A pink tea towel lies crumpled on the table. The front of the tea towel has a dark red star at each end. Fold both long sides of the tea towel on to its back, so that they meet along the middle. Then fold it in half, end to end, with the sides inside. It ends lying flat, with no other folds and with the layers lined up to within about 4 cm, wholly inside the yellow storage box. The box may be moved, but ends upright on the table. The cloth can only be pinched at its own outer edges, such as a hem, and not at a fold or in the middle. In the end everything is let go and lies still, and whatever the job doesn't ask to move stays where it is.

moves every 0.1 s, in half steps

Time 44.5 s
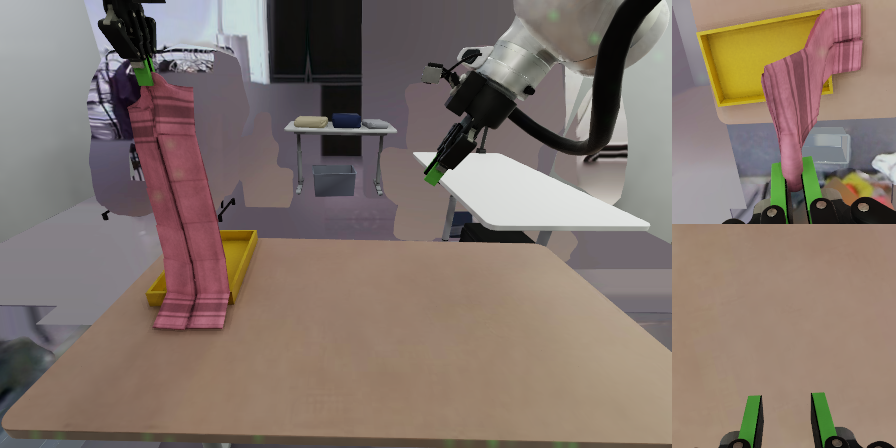C527 R546544386455588512525500597035e619488267 L419505397499599517505517402012e413489279

hold
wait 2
L494508519504500500490
L489518538507500501490
L477538583512500500490
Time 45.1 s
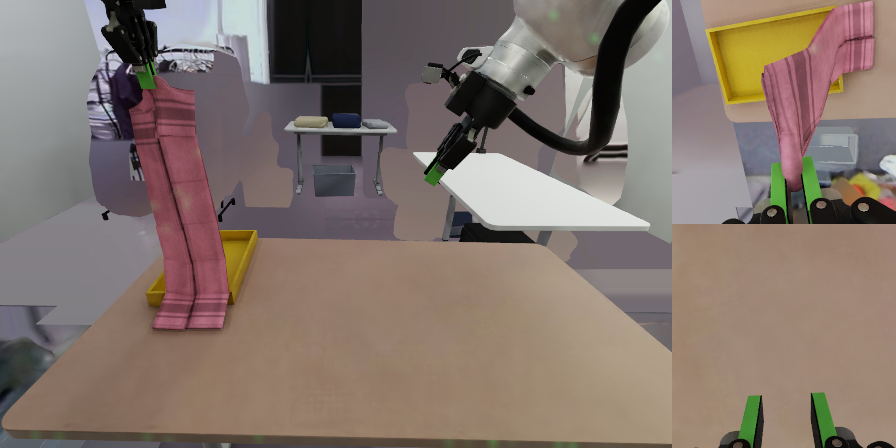C527 R546544386455588512525500597035e619488267 L417507403499598521505521402012e414490280

L471550614516500500490
L474558632519500501490
L486554628519500501490
L492550627521500500490
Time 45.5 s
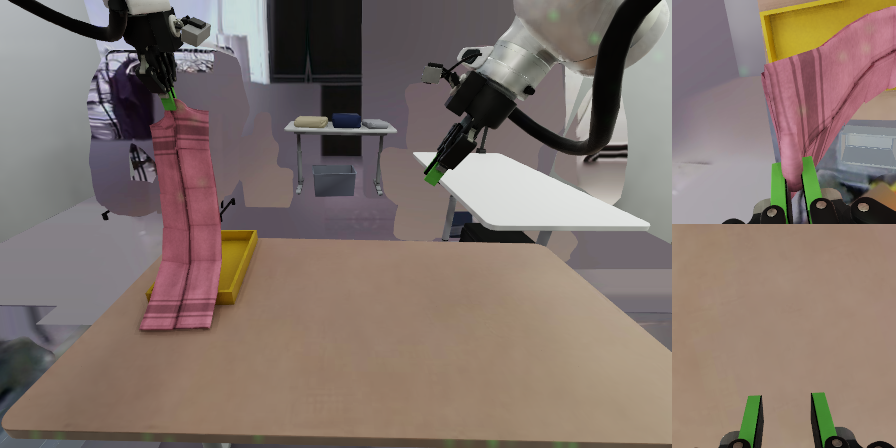C527 R546544386455588512525500597035e619488267 L412519428498594533505533406012e422494292

L494552631522500502490
L495556628522500502490
L495558628519500501490
L498580610516500500490
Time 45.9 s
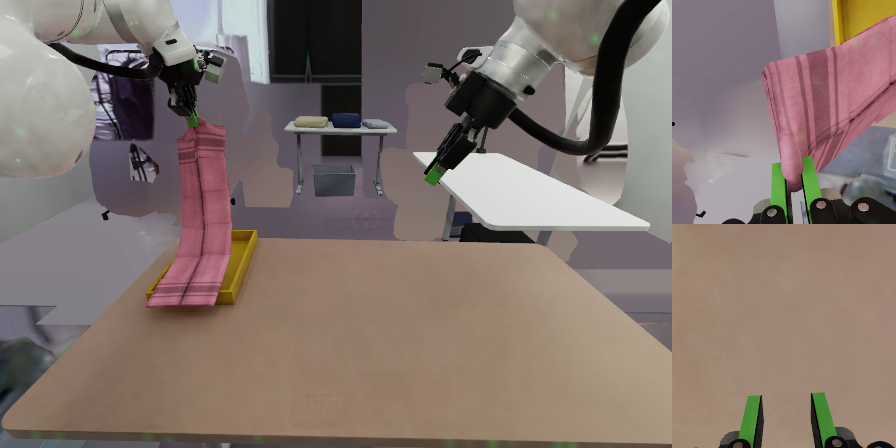C527 R546544386455588512525500597035e619488267 L411530451497589545504545411012e427502306

L505598593513500500490
L511612571513500500490
L507616560513500500490
L507596487507500501490
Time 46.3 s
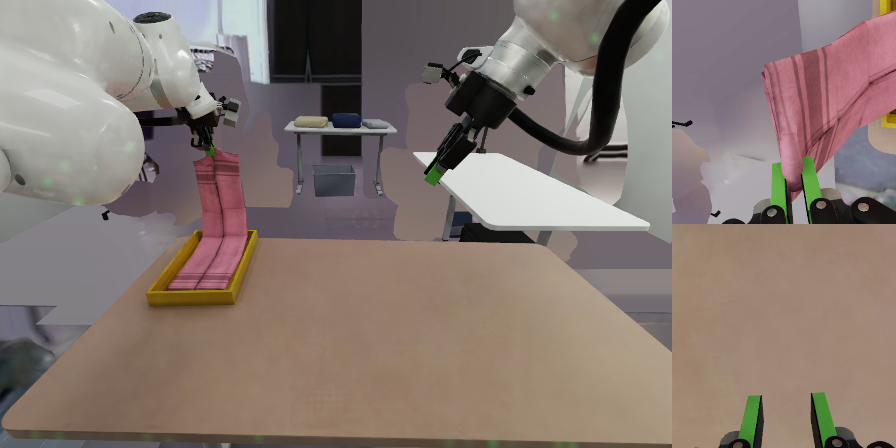C527 R546544386455588512525500597035e619488267 L413555468497584554505554416012e430508313

L506548460
L510530410
L504544395
L513576372
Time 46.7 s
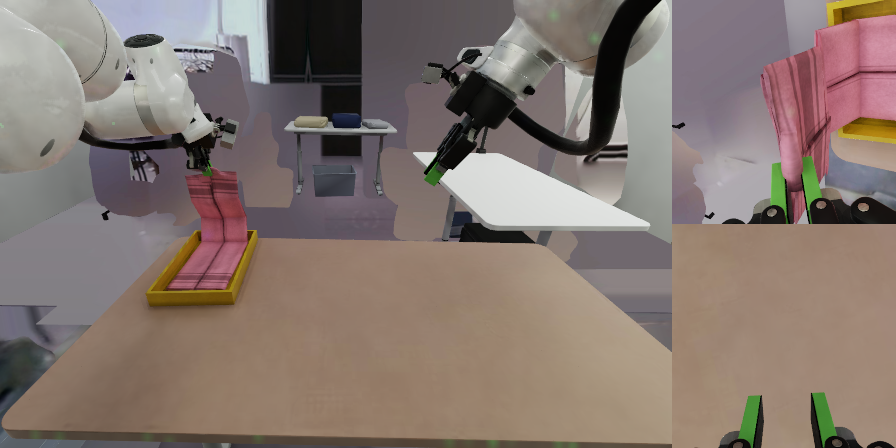C527 R546544386455588512525500597035e619488267 L414563453497585553504553415012e430500302

L515580376505500502490
L504580386
L505590392505500502490
L507588396
